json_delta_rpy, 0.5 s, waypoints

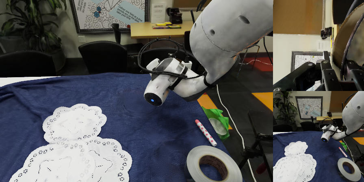R 561 -415 166, -8 -99 6, 0 -7 -100, 20. Camera 502 354 479, 27 -78 -56, -95 -32 -2

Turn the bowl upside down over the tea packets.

{"arm": {"position": {"x": -3.7, "y": 37.4, "z": -25.2}, "rotation": {"roll": 13.2, "pitch": -0.6, "yaw": -0.9}, "grip": 0.57}}
